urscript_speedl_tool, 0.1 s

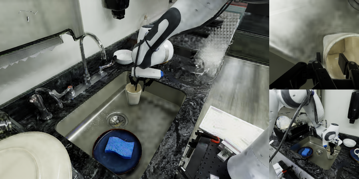R 56 569 677, -6 100 1, -100 -6 4, 37. Camera 673, 3 65 76, 100 -5 0

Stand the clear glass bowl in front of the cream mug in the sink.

speedl(in_tool([0.000, 0.000, 0.000, 0.00, 0.00, 0.00]), a=5)
rq_move(149)
